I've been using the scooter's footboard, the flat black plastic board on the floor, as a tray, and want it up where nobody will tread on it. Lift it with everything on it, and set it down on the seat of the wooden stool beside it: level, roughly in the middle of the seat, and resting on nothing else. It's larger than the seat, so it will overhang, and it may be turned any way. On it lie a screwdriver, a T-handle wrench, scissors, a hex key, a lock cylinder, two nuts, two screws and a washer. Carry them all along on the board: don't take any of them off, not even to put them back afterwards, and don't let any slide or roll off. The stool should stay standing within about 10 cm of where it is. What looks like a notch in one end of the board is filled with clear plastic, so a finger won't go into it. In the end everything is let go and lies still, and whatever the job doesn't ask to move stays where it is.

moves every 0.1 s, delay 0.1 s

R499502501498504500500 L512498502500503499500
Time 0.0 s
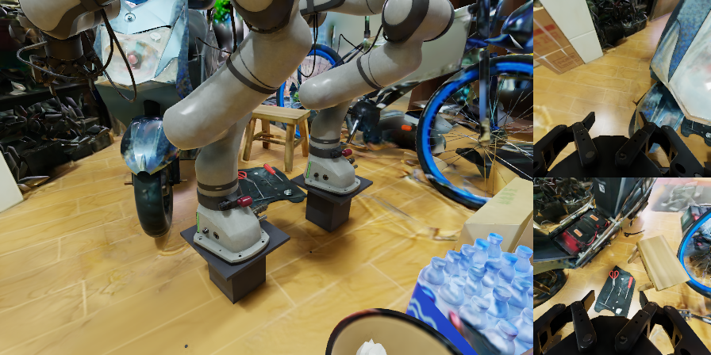C529 R503541569468588535573499569088e594493449 L366541443467588536573499569088e502482382

R498504502495508501500 L523496504499506499500
R497506503494510500500 L534494505499508499500
R498506504494511500500 L536495505499508499500
R498506503494511500500 L535496506498508498500
R498506503494511500500 L534495507498508498500
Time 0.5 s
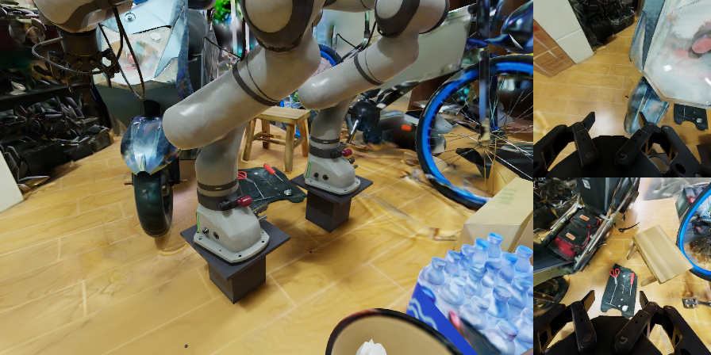C529 R503544571472591532583505556088e589489451 L379539445474589537580499560088e509489378

R497506503494512500500 L535496508498508498500
R497507503494512500500 L534497507499508499500
R497508503495511500500 L535498508498508499500
R498508503495512500500 L535498508498509498500
R497507502495512501500 L534498509497509498500
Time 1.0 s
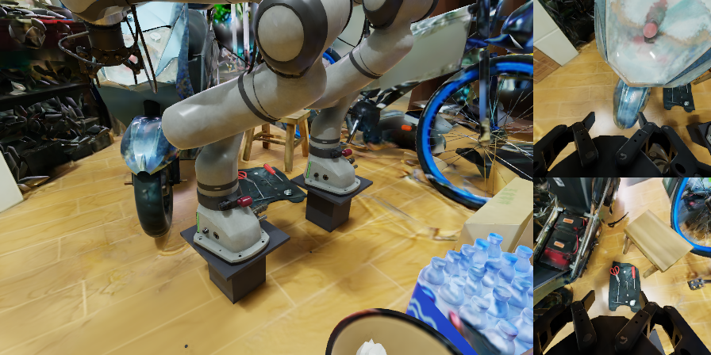C529 R501548572478594527593511536088e582484454 L397537449482591538588498547088e515498371

R497507503495511500500 L533498509498509498500
R498508503495512500500 L535500510497509498500
R498509503495512500500 L534500510497508498500
R498509502495512500500 L533501511497508499500
R497509502495512500500 L534502512497509498500
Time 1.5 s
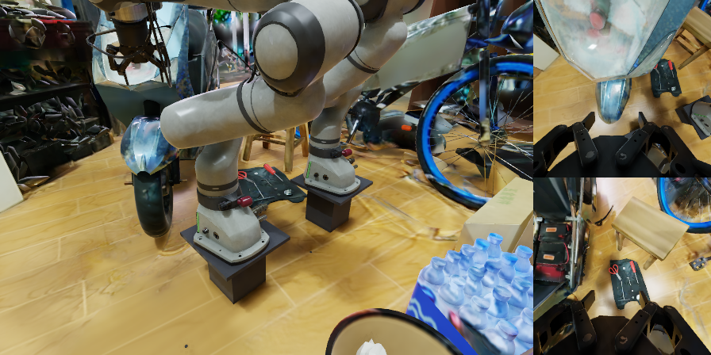C529 R501553573483596523598514514088e575480456 L414537454491593535595497532088e516504366

R497509502496511500500 L533503511497509498500
R497510503496512500500 L532504512496509498500
R498511503496513500500 L533505513496509498500
R497512503496512500500 L533505513496509497500
R497512503496512500500 L531506513496509497500
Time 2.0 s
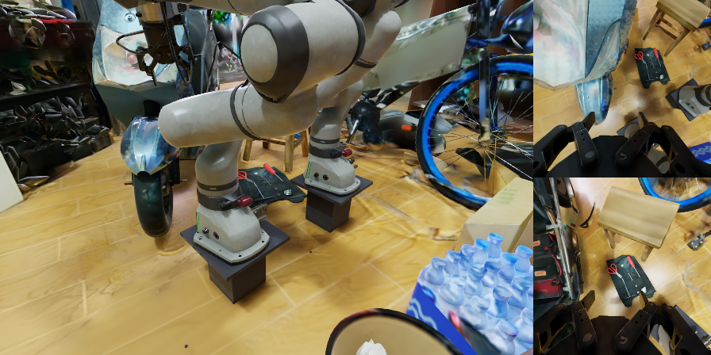C529 R500558574488598518599514490088e569476460 L431539461501596529599495515088e513506361

R498512502496512500500 L531508514496509497500
R498512502497512500500 L530509515496509497500
R498513502497512500500 L529510515495509497500
R498514502497512500500 L529511515495509497500
R497515502497512500500 L529512516495509496500
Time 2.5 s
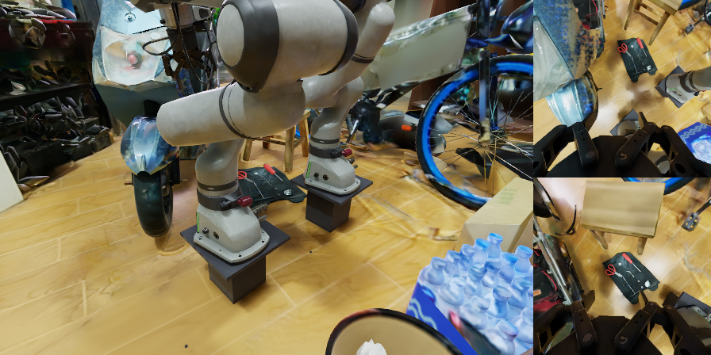C529 R499565574492599514594513468088e564474463 L447544468511597520599490498088e506503359

R498516503497512500500 L527513516496508496500
R498517501497513500500 L526515517495508496500
R498517502497512501500 L526516517495508497500
R498517502497512501500 L525518517496508496500
R498518502497513501500 L524518516496508496500
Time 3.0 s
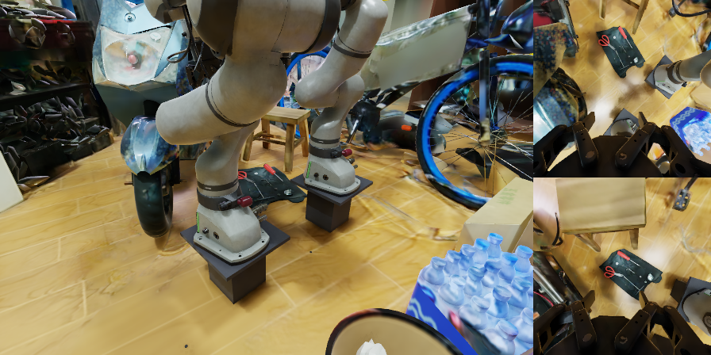C529 R498573575494599509584510446088e558471469 L461552476520598509597482484088e498494362

R498519501498512500500 L523519515496508496500
R498520501498512500500 L522522516496507496500
R498520501497513501500 L522523516496507496500
R498520502497512501500 L520523515497507496500
R498521503498512501500 L519524516497506496500
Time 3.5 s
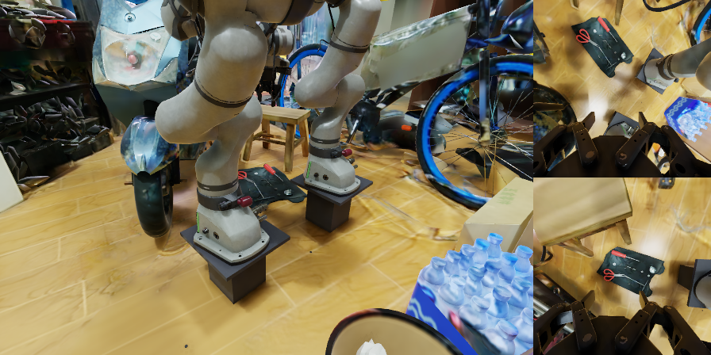C529 R498583575494600505569508428088e554469475 L473563483528596498592473472088e490483371

R498522502498513500500 L519525515497505496500
R498523501497512501500 L519526514497505497500
R498523501497512501500 L517527515499505497500
R499523502497513501500 L516527514499504497500
R499523501498512500500 L515528513499503496500
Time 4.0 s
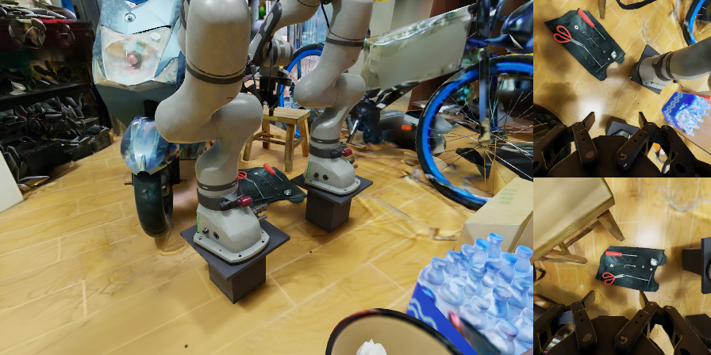C529 R497595576494600501550504414088e549468484 L482576490534594491587465465088e483474385

R498523501497512500500 L514530514500503497500
R499523500497513500500 L513530514501503497500
R499522500497512500500 L513530513501503498500
R499522501497512500500 L511531513502501498500
R499523500497512500500 L509531514503500498500
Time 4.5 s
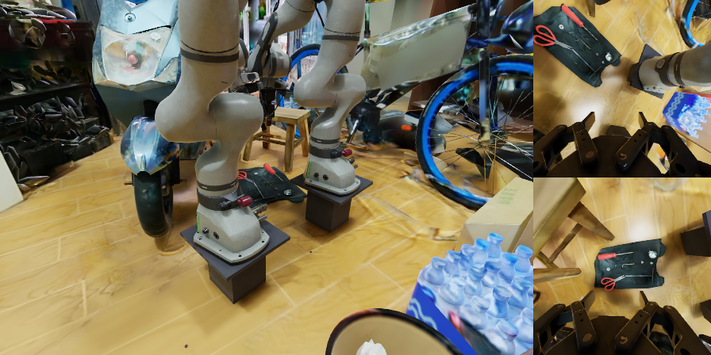C529 R497606576494600497529499404088e545467496 L489592496538592489583461461088e477469401

R499523500497512500500 L509532513503501498500
R499522499497512500500 L508532514503500498500
R500521498497512499500 L507532515504499499500
R500521499497512499500 L506531514504499499500
R501522498498512499500 L505532514504497499500
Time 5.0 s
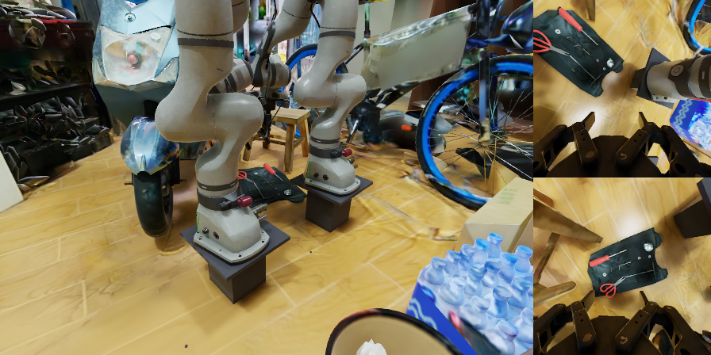C529 R497618574494599492506492400088e543469508 L492608503541591494582461459088e472467419

R501522498498513500500 L502532516505496499500
R502522497498512499500 L501532517505496500500
R503521497497512500500 L500531517505495500500
R503521497497513500500 L498529520505493500500
R503520498498512500500 L496529519504493501500
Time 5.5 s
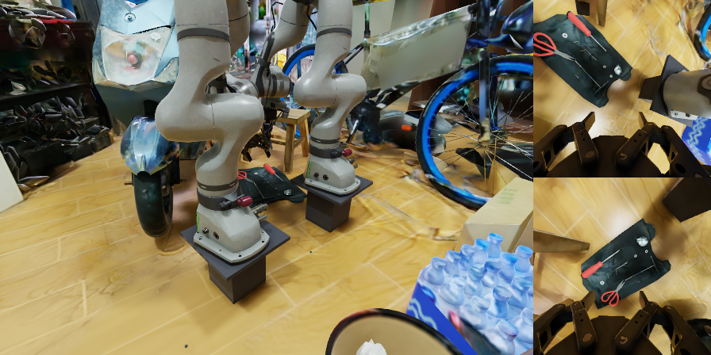C529 R499629572493599488483487402088e541472519 L492624511541591505585463463088e467471439

R503521498498512500500 L495528520503492501500
R504521497498513500500 L493528522502490500500
R505520497498512500500 L491527521502490500500
R505520498498512500500 L490525523501490500500
R506520498498513500500 L489524524500489501500
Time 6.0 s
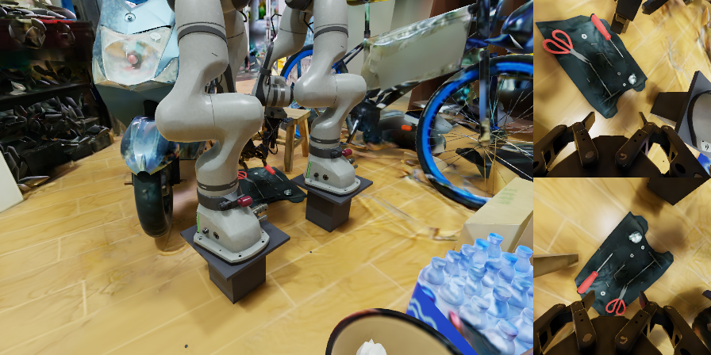C529 R501640571490599486461483410088e539476530 L488639521538591515591465477088e462481458

R506520499498512500500 L489524523499490501500
R508520500498512501500 L488524523497490501500
R509519500498513501500 L488523525496489500500
R509519500498512501500 L488522525496489500500e496522521
R510520500498513502500 L489523524495489501500
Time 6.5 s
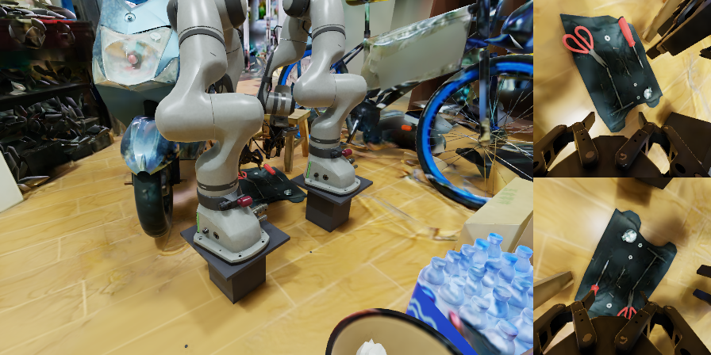C529 R506650570486598485441480422088e540483541 L482650532534592518594465498088e458492471

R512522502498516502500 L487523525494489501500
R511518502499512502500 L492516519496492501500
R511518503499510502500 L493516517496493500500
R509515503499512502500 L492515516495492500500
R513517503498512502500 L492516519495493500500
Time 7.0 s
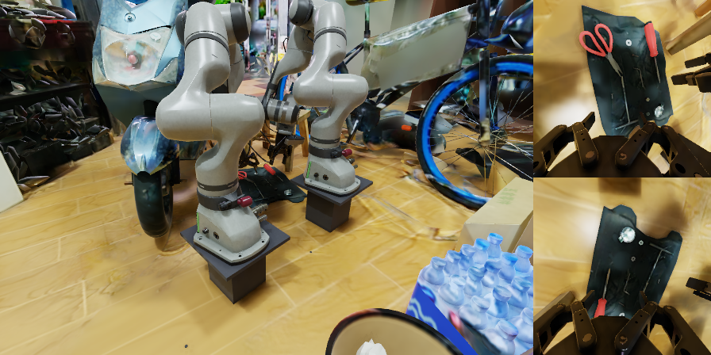C529 R512659570480597485425476439088e547491552 L476660542531594516593467517088e460501478

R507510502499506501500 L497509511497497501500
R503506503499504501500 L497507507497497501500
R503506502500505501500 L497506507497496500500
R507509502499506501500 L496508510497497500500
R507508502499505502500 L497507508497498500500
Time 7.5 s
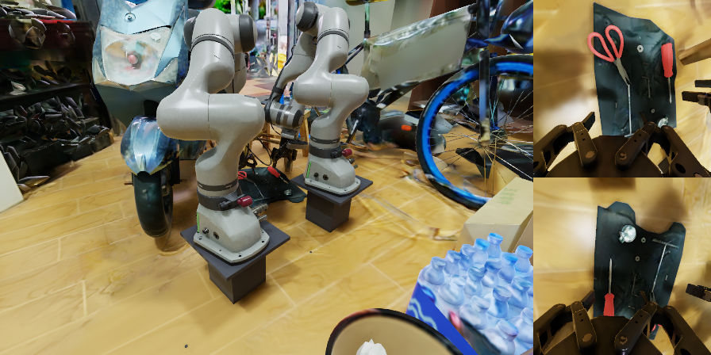C529 R517665571477596486418473450088e554497558 L474665548529595513591469527088e464506482

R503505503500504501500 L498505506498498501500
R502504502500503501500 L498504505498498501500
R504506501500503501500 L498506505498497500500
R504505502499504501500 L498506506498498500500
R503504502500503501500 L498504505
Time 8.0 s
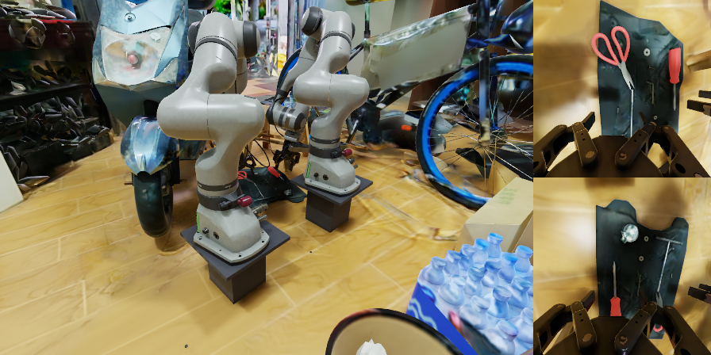C529 R519667572474596487415471456088e560501560 L472668551528595510590470532088e466509484

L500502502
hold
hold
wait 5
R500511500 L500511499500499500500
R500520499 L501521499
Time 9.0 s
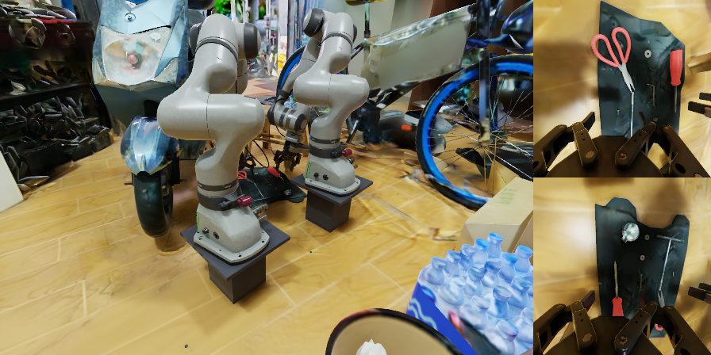C529 R520669572473596487414470457088e562503562 L472669551528596510590471533088e467511485

R501521499 L501522500
R502516501 L501515501
R501510502 L501509501
R500512500 L501510500
R501511499 L501511500
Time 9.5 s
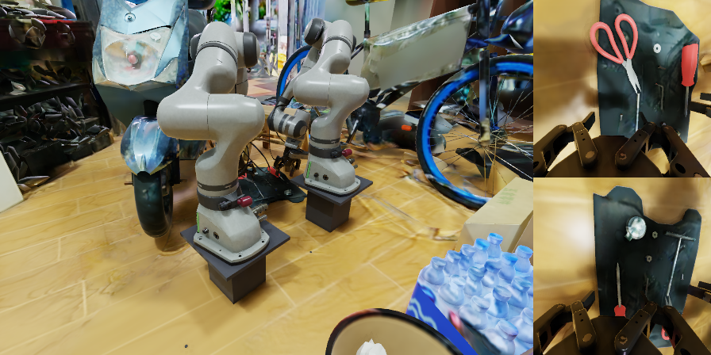C529 R520677572473595487414470458088e564511566 L472677551527596509590471533088e466517488

R501509500 L501508501
R501507501 L501506501
R500505501 L500504501
R500504500 L500503501
R500503500 L500502501
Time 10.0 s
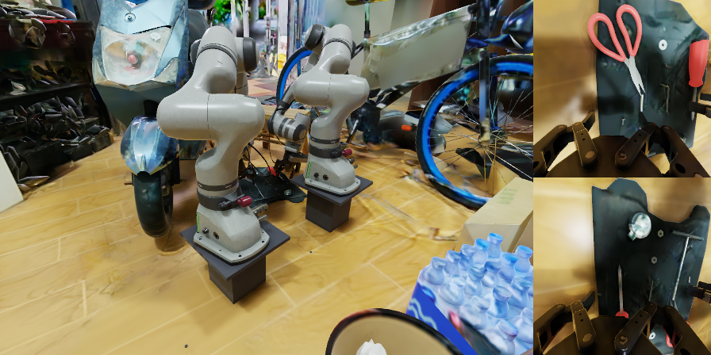C529 R520681571473595487414470458088e565516569 L473681550527596509590471533088e465520489

R501503500 L501503501
R501504501 L501504500
R501503501 L500503501
R500503500 L500502501
hold
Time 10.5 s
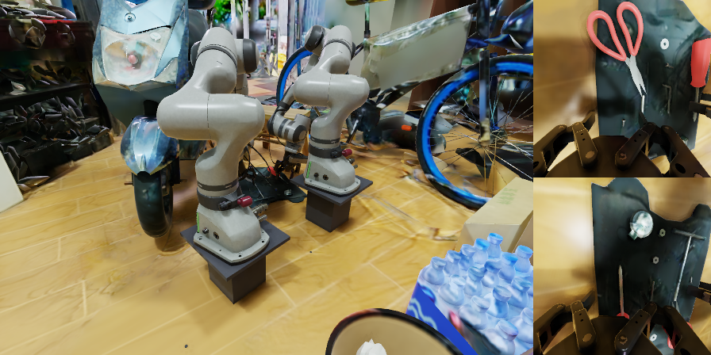C529 R520682571473595487414470458088e565517569 L473682551527596510590471533089e465521490

hold
hold
hold
hold
hold
hold
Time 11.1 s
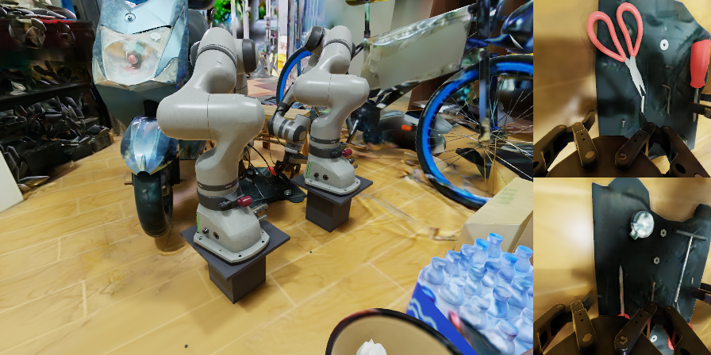C529 R520682571473596487414470457088e565518569 L473682551528596510590471533089e465521490

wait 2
R498500499 L502500500
R495499498 L504500501
R494499497 L506500502
R495499497 L505500502
R496500498 L504499502
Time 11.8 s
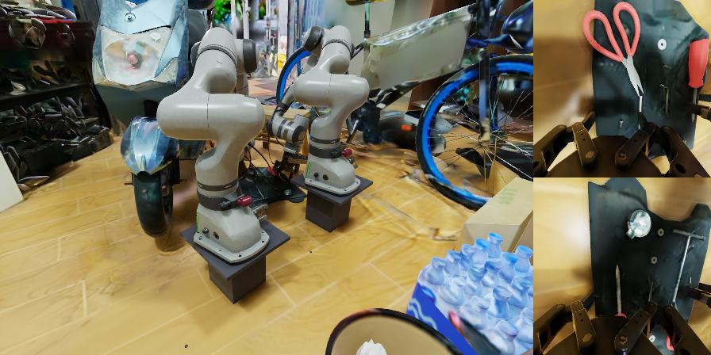C529 R518682571474596487415471457088e564518569 L474682551528596510590471533089e465522490

R495500497 L504499501
R492501496 L507498502
R490501495 L509497504
R487501494 L512496505
R485501492 L514495506
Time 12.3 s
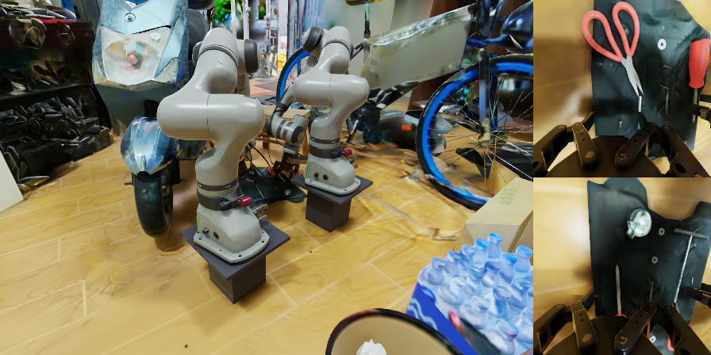C529 R518682571475596488414472457088e563518570 L474682551526596510590472533089e467522490

R485501492 L514495506
R485500492498499502500 L514495506
R485500492498499502500 L514495506
R485500492498499502500 L514495506
R485500492497499502500 L514495506
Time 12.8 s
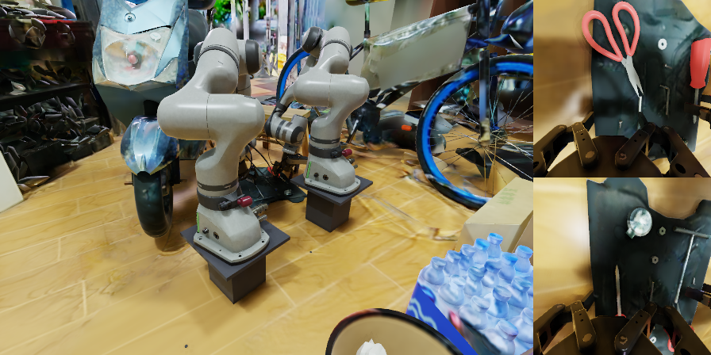C529 R518682571476596489414473457088e562519570 L474683551526596510590473533089e467522490

R485500492497499503500 L514495506
R485500492497499503500 L514495506
R485500492498499503500 L514495505
R485500492498499502500 L514495505
R484500492498499502500 L516495507
R483500492498499502500 L518496508
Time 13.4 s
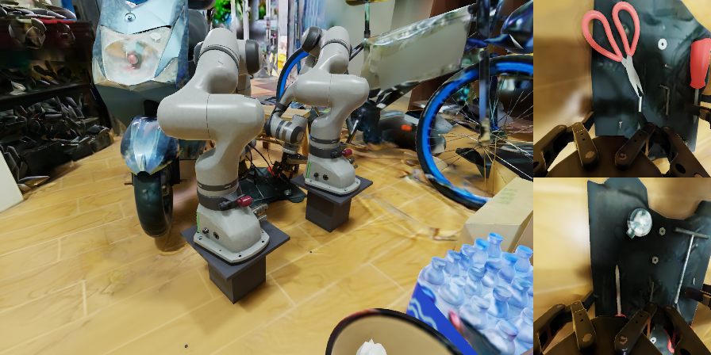C529 R518682571476596489414473457088e561518570 L474683551526596510590473533089e468522490

R483497492498499503500 L518494508
R483495492498499503500 L518491508
R483488492498499503500 L518484507
R483481491498499503500 L518478507
R483484490497500503500 L518481505500500497500
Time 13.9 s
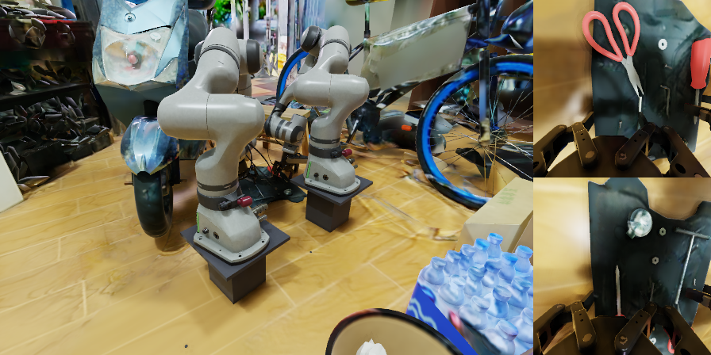C529 R518681571476597489414474457088e561517569 L474681552525596510590473534089e468521489

R483492489497500503500 L518488504500500497500
R483498490497499503500 L519495505
R484498491498499503500 L519494507500500497500
R484497492498499503500 L519493507501500497500
R483497491498499503500 L518493507501500497500
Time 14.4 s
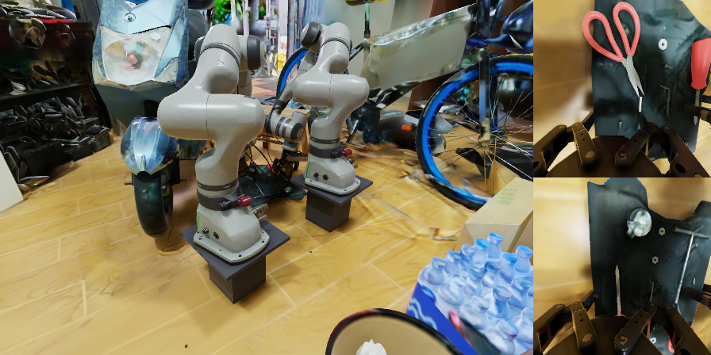C529 R518679571476596489414473457088e561514568 L474679552525596509590474534089e469519489

R483497491498499503500 L518493507501500497500
R483497491498499503500 L518493507500500497500
R483497491498499503500 L518493507500500497500
R483497491498499503500 L518493507500500497500
R483497491498499503500 L518493507501500497500
R483497491498499503500 L518493507501500497500
R484490491498497502500 L521485503501498497500
R486483490498495502500 L524477500501496497500
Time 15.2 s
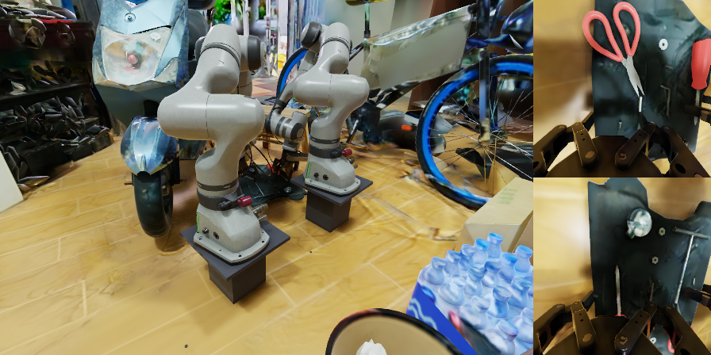C529 R518678571476596489414473456088e560512567 L474679552524596510590474535089e469517488

R487469489497491502500 L526463494501492497500
R487461488497489503500 L526455492501490497500
R487453488497488502500 L527447491501489497500
R489450488497488502500 L528444492501489497500
R491449488496489501500 L528441495501490497500
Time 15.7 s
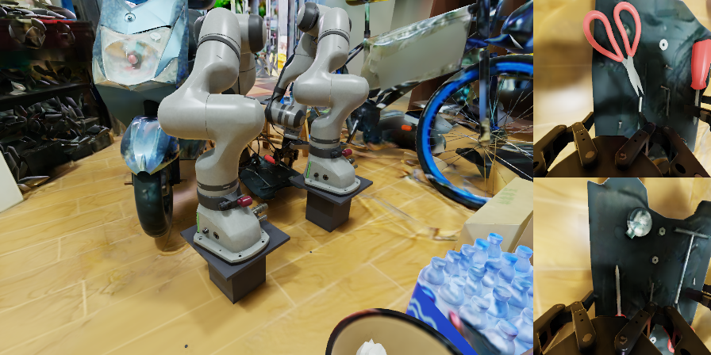C529 R519662572478596486422473443088e554495555 L478662546523596514583473549089e472503480

R492449489496490501500 L527441498501491497500
R495450490496492501500 L527441503501494497500
R497449490496494501500 L525440506501495498500
R498449491496495501500 L524439509501497498500
R497449491496496500500 L522439509501498498500
